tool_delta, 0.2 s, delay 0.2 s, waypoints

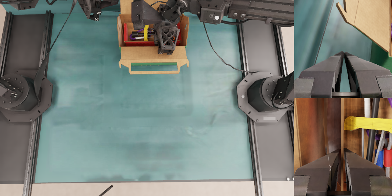R 49 556 312, -26 97 -2, -3 1 100, 2. L -103 517 446, 87 46 19, 21 -1 -98, 0. Camera 681, 2 98 19, 100 -2 0

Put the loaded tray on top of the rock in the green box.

R497498512500499499498 L501499499499499501500
